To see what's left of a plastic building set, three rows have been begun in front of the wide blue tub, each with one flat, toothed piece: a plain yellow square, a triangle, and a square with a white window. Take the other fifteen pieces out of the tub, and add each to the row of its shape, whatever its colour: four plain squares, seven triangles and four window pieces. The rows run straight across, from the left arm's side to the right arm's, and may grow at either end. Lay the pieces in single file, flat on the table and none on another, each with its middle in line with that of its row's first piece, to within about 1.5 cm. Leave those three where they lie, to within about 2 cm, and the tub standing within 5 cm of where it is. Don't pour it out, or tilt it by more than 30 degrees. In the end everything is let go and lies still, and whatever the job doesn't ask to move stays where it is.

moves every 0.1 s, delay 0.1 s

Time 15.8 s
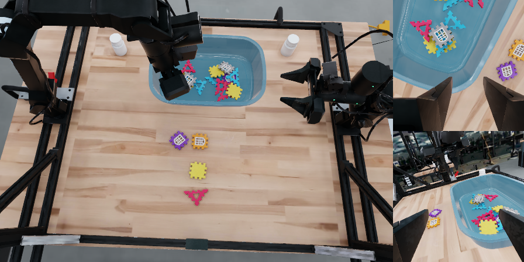C572 R558653334402512516518523596080 L484655340513599503539498408036

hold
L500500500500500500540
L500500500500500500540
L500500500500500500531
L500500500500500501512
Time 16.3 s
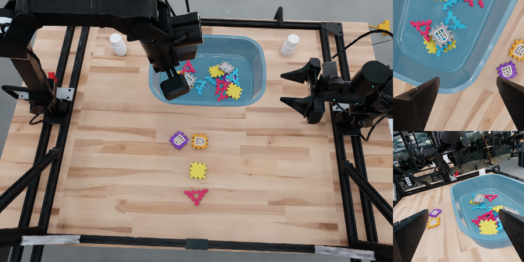C572 R558653334402512516518523596080 L484655340513599503539498408076

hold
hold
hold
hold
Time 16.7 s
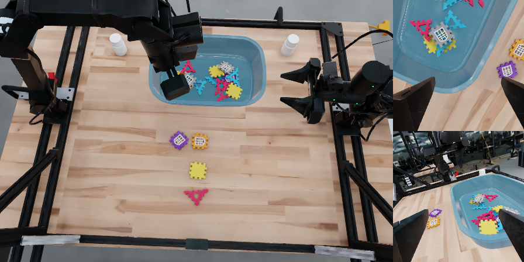C572 R558653334402512516518523596080 L485655340513599503539498408079

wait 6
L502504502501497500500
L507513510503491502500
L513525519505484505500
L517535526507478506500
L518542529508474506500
